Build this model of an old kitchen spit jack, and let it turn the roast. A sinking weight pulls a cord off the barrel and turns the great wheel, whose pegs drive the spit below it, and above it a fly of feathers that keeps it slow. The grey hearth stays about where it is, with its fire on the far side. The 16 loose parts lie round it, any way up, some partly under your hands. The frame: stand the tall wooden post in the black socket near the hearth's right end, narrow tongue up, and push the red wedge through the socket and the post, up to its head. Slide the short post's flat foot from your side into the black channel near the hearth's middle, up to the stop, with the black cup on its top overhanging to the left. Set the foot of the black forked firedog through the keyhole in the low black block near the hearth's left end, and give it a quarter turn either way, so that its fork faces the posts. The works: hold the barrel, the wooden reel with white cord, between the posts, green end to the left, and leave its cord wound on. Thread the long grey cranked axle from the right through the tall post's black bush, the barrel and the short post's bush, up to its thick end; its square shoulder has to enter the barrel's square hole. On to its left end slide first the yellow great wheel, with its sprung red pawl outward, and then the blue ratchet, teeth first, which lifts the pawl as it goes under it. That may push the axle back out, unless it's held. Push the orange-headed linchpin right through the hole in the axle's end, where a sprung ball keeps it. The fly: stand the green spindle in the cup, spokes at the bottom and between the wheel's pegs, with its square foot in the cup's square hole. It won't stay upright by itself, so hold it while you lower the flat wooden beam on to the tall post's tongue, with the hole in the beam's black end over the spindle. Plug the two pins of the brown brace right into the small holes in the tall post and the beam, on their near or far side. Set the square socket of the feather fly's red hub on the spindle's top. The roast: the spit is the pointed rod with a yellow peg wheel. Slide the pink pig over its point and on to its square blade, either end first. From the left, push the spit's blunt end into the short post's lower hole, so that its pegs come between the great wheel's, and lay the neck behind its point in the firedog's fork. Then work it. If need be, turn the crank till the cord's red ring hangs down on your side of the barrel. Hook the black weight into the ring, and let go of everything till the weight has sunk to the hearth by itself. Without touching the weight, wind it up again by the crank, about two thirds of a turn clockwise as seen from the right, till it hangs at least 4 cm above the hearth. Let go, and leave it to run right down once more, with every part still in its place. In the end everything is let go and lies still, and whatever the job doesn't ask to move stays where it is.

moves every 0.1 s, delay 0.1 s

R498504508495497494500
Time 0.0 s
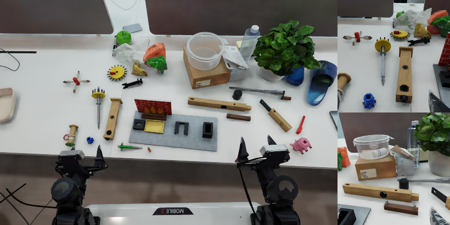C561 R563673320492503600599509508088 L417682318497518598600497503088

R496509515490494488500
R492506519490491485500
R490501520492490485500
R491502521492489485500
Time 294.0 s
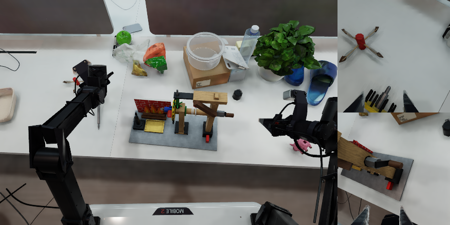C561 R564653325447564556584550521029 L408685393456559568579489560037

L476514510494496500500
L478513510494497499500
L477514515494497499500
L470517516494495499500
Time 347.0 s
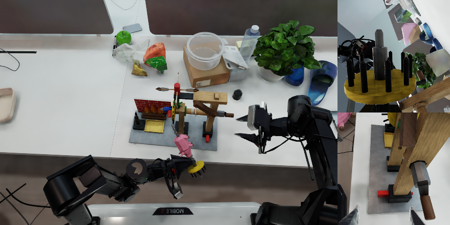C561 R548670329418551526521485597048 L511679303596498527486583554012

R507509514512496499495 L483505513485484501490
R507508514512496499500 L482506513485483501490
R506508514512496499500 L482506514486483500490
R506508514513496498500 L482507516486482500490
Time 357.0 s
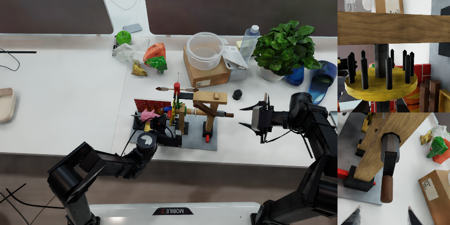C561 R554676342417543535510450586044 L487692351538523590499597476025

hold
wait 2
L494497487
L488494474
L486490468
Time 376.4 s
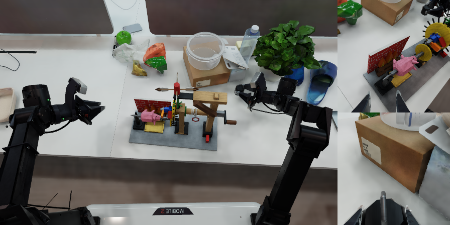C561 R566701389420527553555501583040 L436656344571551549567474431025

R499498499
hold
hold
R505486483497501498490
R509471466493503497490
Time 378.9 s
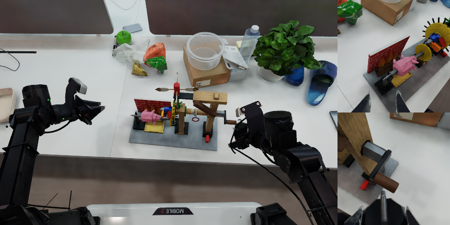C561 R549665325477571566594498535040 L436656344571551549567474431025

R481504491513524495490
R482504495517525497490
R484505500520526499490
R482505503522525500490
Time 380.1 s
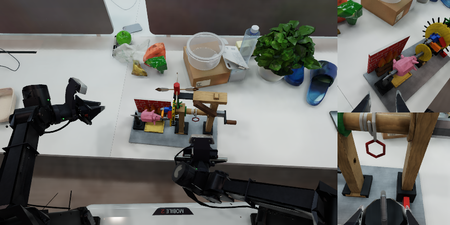C561 R517685323508540591600498492040 L436656344571551549567474431025

R495505518516511500490
R502498513513510499490
R511492514510510497490
R515488517509510497490
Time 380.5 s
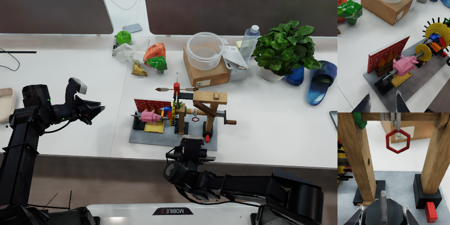C561 R511691328509533594599503490040 L436656344571551549567474431025

R515490517508509496490
R513492510506508496490
R511493508505506497490
R512494508505507496490
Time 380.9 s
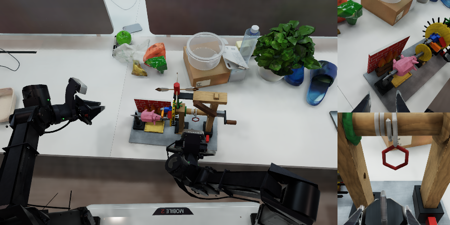C561 R512690333510530595599504488040 L436656344571551549567474431025

R513494509505507497490
R513495508505508496490
R512494508505507497490
R512494508505507497490
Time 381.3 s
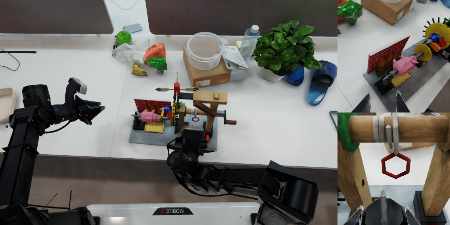C561 R512690336511530595599503488040 L436656344571551549567474431025

R512494506505507498490
R512495502504508497490
R511495500504508497490
R512496500504508497490
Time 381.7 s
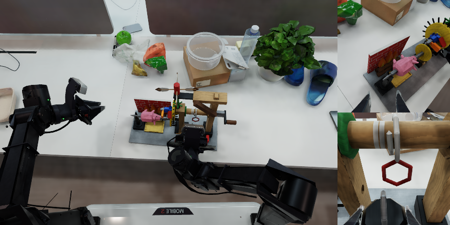C561 R512689337510529595599503488040 L436656344571551549567474431025

R512496500504508497490
R512496500504508497490
R511495500504507498490
R509495500504506499490
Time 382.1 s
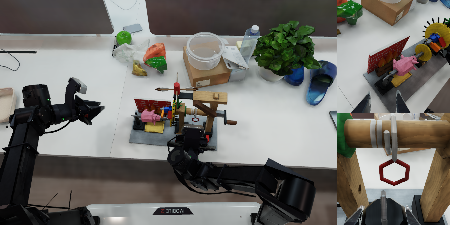C561 R513689337513528595599501486040 L436656344571551549567474431025

R506496500503504499490
R504498500
R502499499
hold
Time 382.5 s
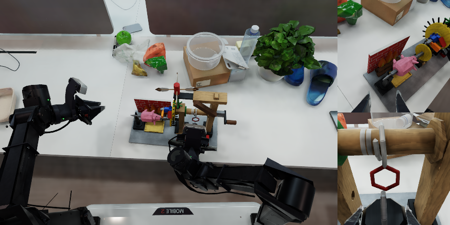C561 R515688338517525595598502482040 L436656344571551549567474431025

hold
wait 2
R502501505502502499490
R503501510504503499490
R503500513503502500490
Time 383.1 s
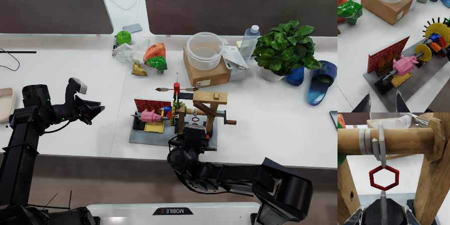C561 R515688338518524595598501481040 L436656344571551549567474431025

R502498513
R500498509
R497501507
R496504507
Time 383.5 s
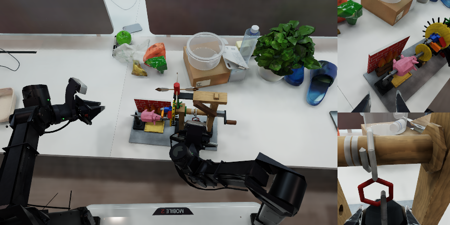C561 R517688342522521595598501478040 L436656344571551549567474431025

R496506505
R496507503
R495505501
R496504501
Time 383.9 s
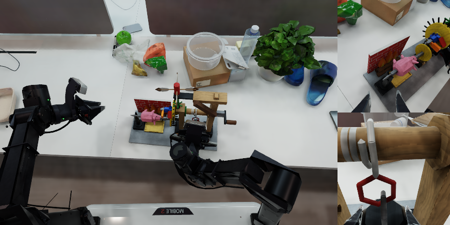C561 R517690343521521595598501478040 L436656344571551549567474431025

R497502501
R497502501
R497502501
R497502501
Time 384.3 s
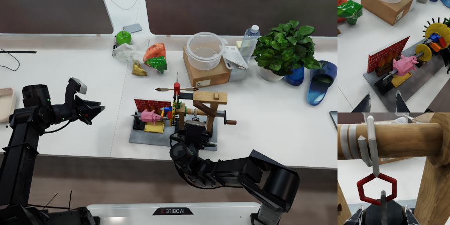C561 R516691343521521595598501478040 L436656344571551549567474431025

R498501500
hold
hold
hold
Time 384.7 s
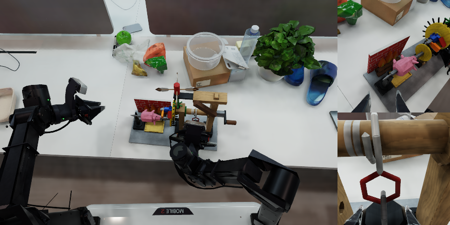C561 R516691343520522596598501479040 L436656344571551549567474431025

hold
R500500500500500500514
R500500500500500500513
R500500500500500500511
hold
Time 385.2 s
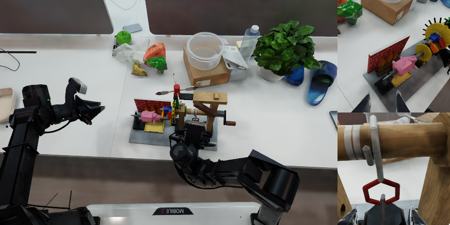C561 R516690343520521596598503479050 L436656344571551549567474431025

R500502500
R500502500
R499502500
R497499490
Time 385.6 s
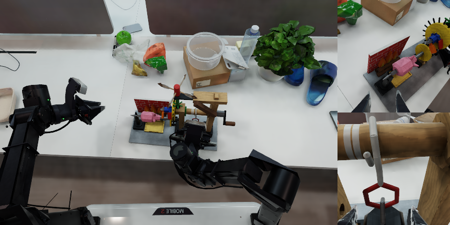C561 R516691343520521596598502479051 L436656344571551549567474431025

R494497480
R495495475
R498497478
R500498483
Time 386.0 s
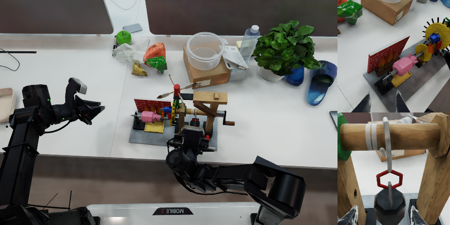C561 R513689337518522596598501481051 L436656344571551549567474431025

R500500490
R501499492
R500498491
R499498491
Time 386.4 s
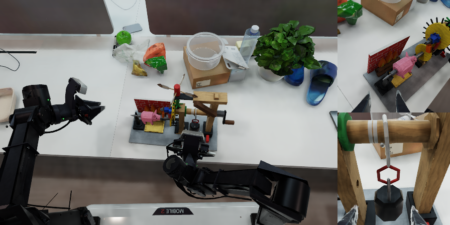C561 R513688332519522596598501481051 L436656344571551549567474431025

R500498492
R500498492
R500497492
R500498493
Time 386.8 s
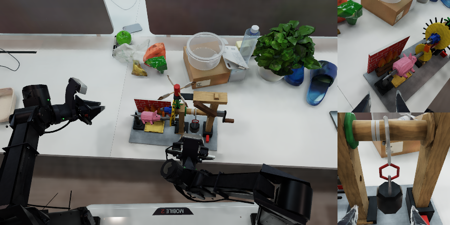C561 R512688330519522596598501481051 L436656344571551549567474431025

R501499496
R502499498
R502499499
hold
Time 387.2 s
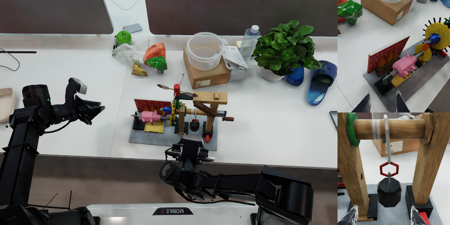C561 R512688328519522596598501480051 L436656344571551549567474431025

hold
hold
hold
hold
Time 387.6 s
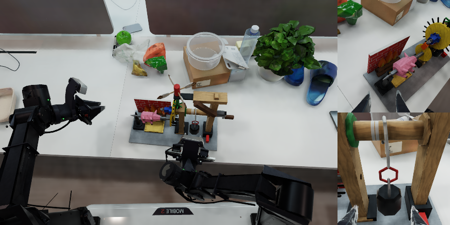C561 R512687328519522596598501480051 L436656344571551549567474431025

hold
hold
hold
hold
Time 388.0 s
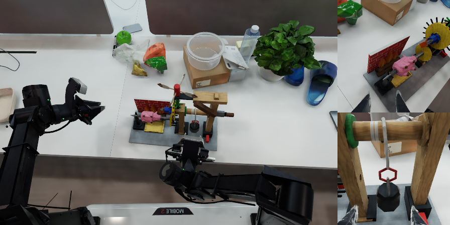C561 R513687328520522596598501480051 L436656344571551549567474431025

hold
hold
hold
hold
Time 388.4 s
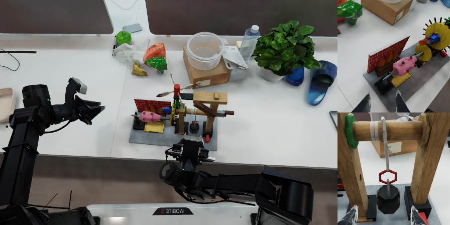C561 R513687328520522596598501480051 L436656344571551549567474431025

hold
hold
hold
hold
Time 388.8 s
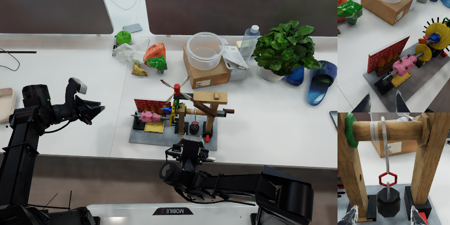C561 R513687328520522596598501480051 L436656344571551549567474431025

hold
hold
hold
hold
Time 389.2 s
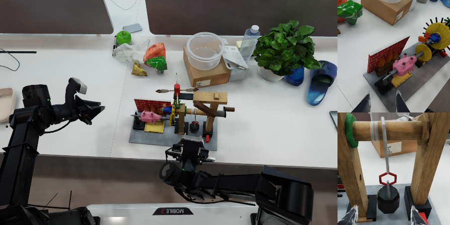C561 R513687328520522596598501480051 L436656344571551549567474431025

hold
hold
hold
hold
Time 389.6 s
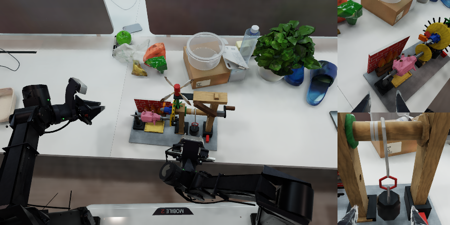C561 R513687328520522596598501480051 L436656344571551549567474431025

hold
hold
hold
hold
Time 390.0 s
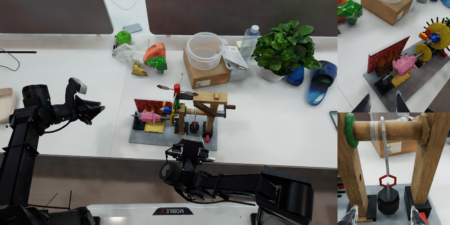C561 R513687328520522596598501480051 L436656344571551549567474431025

hold
hold
hold
hold
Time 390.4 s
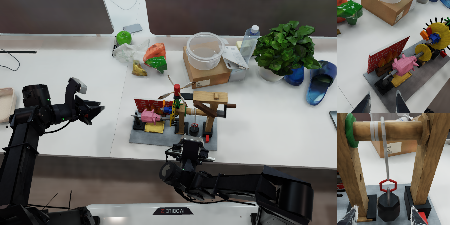C561 R513687328520522596598501480051 L436656344571551549567474431025

hold
hold
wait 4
R505495494497501507500
R509490487494501515500
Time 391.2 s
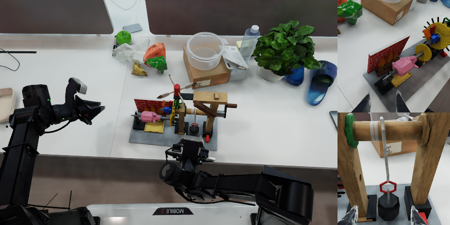C561 R513687328520522595598502479051 L436656344571551549567474431025

R512488486492501520500
R514491487491501521500
R515492490492502521500
R516492492493502521500
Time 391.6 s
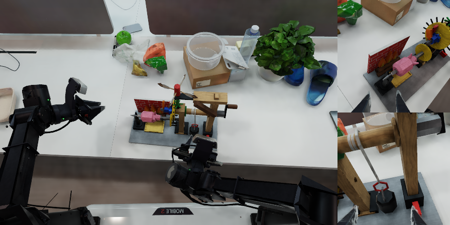C561 R518682323515534593594523476051 L436656344571551549567474431025

R517493494493502521500
R517493495493501521500
R517493496494501521500
R516493497495501521500
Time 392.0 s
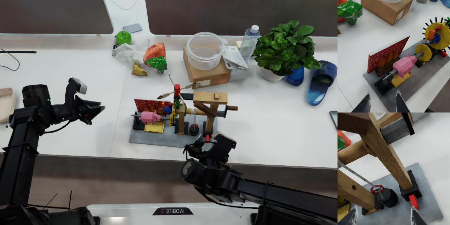C561 R525678321508544590584546471051 L436656344571551549567474431025

R515492498495501521495
R515492499496501521495
R515492500497500521500
R515492500497500521500
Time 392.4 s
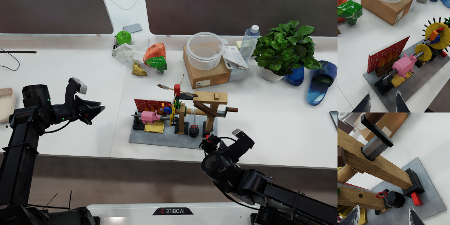C561 R532674321498548588568565466047 L436656344571551549567474431025

R514490501498499522500
R514490502498499522500
R514490504499498522500
R513489505500498522500
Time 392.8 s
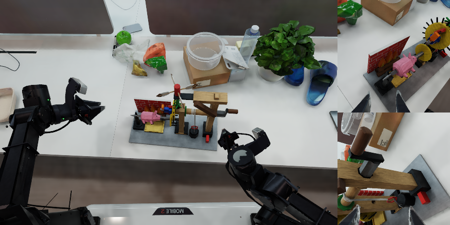C561 R540670322487548587546580462047 L436656344571551549567474431025

R512488506501497523495
R512487507502496523495
R510487509503495522500
R507487510503495519500
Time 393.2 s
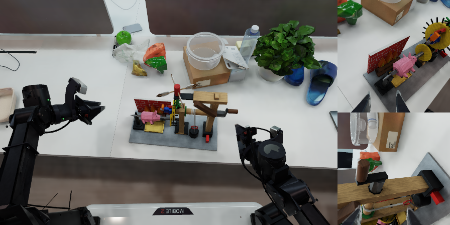C561 R548667324476543587522590461043 L436656344571551549567474431025

R503488508504495515500
R500490508504495512500
R499491508503495510500
R499491508503496508500
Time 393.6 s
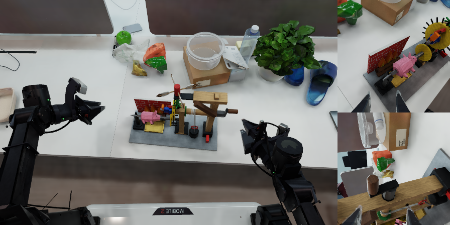C561 R551665328468537587506593463043 L436656344571551549567474431025

R499492507504496507500
R500492507504497506500
R499492506503496506500
R499491506503497506500
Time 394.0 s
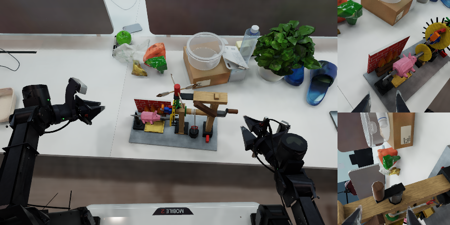C561 R553665330464533587499593464043 L436656344571551549567474431025

R498492504503497504500
R497492502503497502500
R497494501503497501500
R497494500503497501500
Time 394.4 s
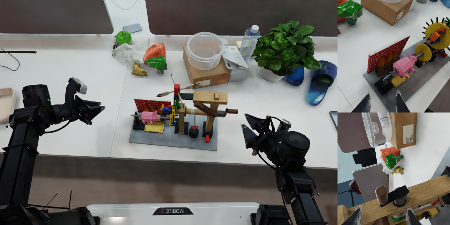C561 R553664332462532587495593464043 L436656344571551549567474431025

R497494500503498501500
R497495500502498500500
R498496500
R498497500
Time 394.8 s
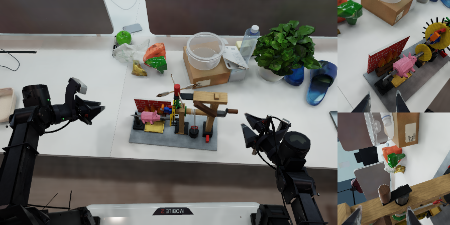C561 R553664332461530587495594465043 L436656344571551549567474431025

R499498500
R499498500
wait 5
R494502509
R490504516
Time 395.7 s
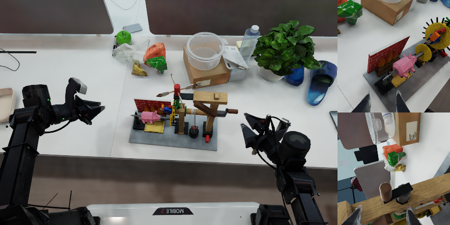C561 R552663332460530587496594466043 L436656344571551549567474431025

R490504517
R493501514
R494500512
R496501510
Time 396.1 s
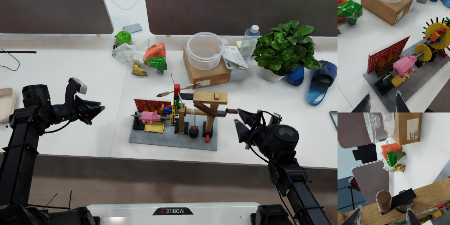C561 R548665337460530586497594465043 L436656344571551549567474431025

R498502509
R498501508501501501500
R498501507
R498501507
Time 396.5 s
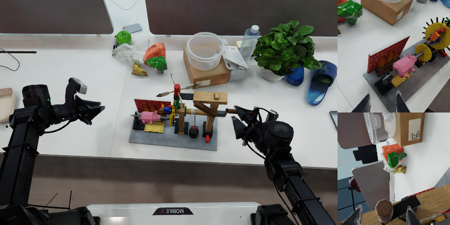C561 R546666341460530587497594466043 L436656344571551549567474431025

R499502507
R500501504500501501460
R500500502500501501460
R500500501500501501472
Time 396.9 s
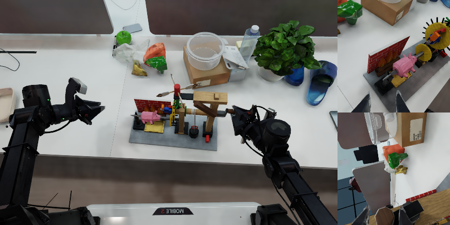C561 R546666342460529587496594467022 L436656344571551549567474431025

R501500500500501500485
R501500500500501500485
R501500500500500500485
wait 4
R501500506
R501501511
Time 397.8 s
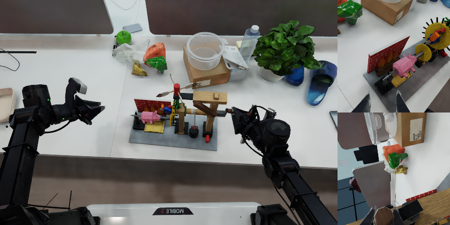C561 R545666343460529587496594466016 L436656344571551549567474431025

R502502513
R502504513
R502507512
R503509512
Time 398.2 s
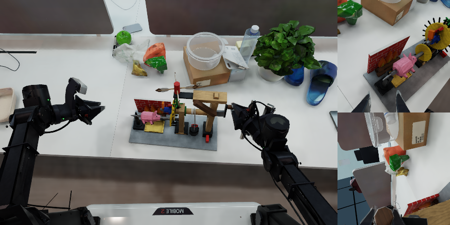C561 R546667347459529587496594467016 L436656344571551549567474431025

R503511510
R502512508
R501514505
R501516504
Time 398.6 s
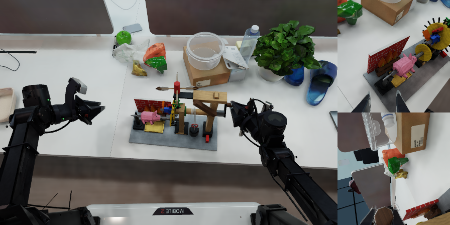C561 R546670351459528587496594467016 L436656344571551549567474431025

R501518501
R501519499
R501519496
R500519494497501501490
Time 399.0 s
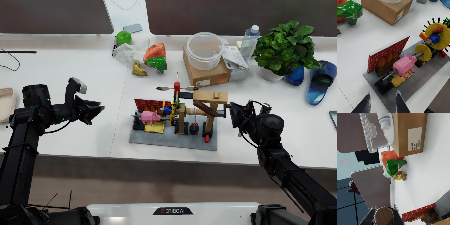C561 R547674352460527588496595469016 L436656344571551549567474431025

R499519491497501501490
R498519489496500501490
R498517487496500501490
R497515485497499501490
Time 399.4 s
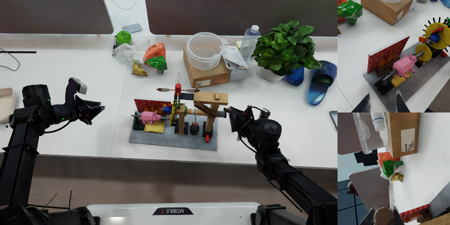C561 R547679349461527588496595469016 L436656344571551549567474431025

R497511484
R497507484
R497503485
R497500485
